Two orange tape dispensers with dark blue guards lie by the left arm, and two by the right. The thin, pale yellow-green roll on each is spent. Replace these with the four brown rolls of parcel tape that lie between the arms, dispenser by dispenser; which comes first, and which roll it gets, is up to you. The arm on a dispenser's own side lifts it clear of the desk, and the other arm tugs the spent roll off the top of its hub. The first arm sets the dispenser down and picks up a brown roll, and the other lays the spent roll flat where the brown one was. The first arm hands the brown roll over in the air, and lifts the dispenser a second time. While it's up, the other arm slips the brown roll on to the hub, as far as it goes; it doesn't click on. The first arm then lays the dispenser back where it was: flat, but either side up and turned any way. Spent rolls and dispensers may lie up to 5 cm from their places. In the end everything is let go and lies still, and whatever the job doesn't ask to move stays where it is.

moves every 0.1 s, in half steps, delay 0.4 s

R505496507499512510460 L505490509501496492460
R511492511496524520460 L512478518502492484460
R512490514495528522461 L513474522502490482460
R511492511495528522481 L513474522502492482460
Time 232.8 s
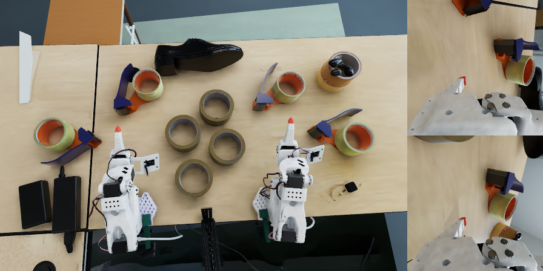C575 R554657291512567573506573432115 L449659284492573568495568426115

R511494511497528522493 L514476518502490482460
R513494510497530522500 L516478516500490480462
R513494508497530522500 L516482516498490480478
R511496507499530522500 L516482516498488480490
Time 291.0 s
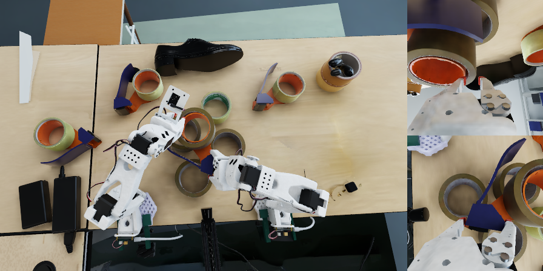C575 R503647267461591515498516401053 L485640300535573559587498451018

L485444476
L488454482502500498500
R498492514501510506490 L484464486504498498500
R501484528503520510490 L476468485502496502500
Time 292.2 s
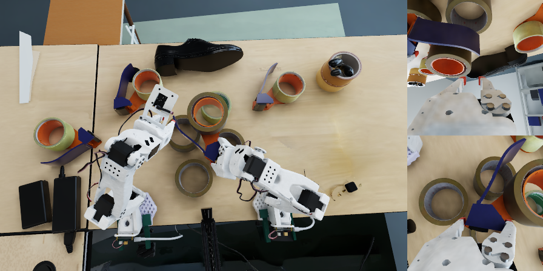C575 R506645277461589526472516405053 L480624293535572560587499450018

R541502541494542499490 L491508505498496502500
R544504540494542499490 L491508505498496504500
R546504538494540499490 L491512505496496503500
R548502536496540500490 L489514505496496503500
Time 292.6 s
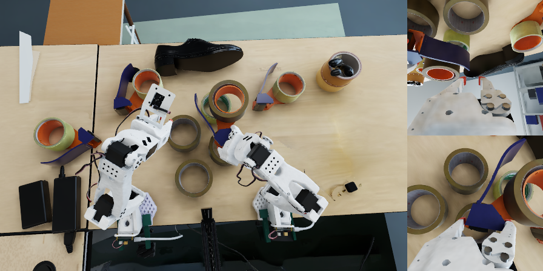C575 R512644286469589534446513417053 L479623293533572561588500452018

R550502534496542500490 L489514507496496503500
R554500533498542502490 L491514505496496503500
R557500529498542502490 L491514505496496503500
R559500527498542502490 L489516507494494503500
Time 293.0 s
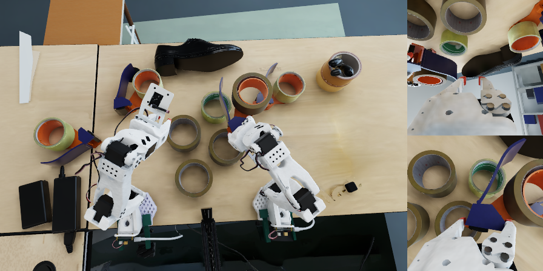C575 R521644294479589541425512435053 L478624294532573561588501453018

R562502524498542500490 L489516507496494503500
R566502522496542500490 L489518505494496503500
R568502518496542500490 L489518505493496505500
R569504512498542502490 L489518505494496503500
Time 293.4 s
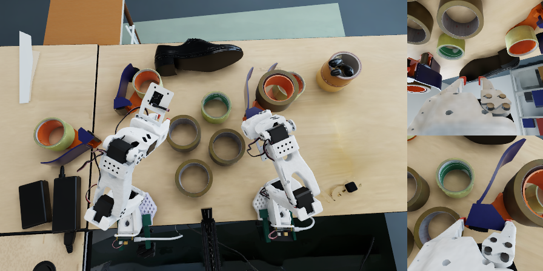C575 R532643301490588546409510459053 L477626295530574560589502454018

R572506507496542502490 L489518505494496503500
R574506505498542502490 L489520505493496505500
R574506501498542502490 L489520505493496505500
R575504499500540500490 L487522505493494505500
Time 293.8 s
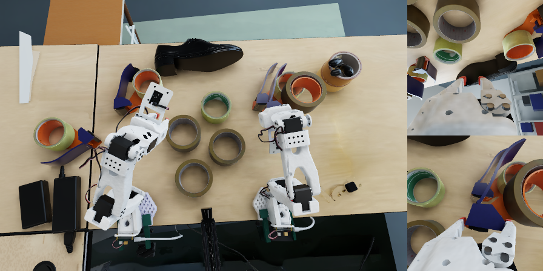C575 R545643305502588547401509487053 L476629296527576558590502456018

R575508493500540502490 L487520505496494503500
R574508491500538502490 L487522505493494505500
R568514486498536502490 L488522503493496505500
R566520484498534502490 L486522502493496505500
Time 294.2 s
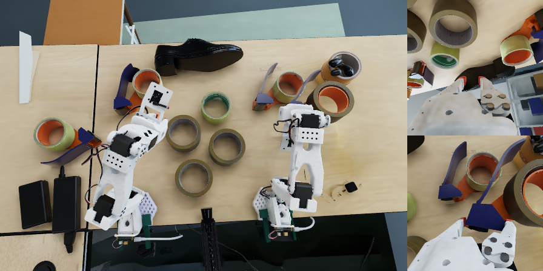C575 R559643306515588545402509515053 L475632296524579557590503457018

R560526483498530502490 L486522500491494505500
R557536481496528503490 L488520503494494503500
R546544485496524503490 L488522503494496503500
R540552487496520503490 L486522500493496505500
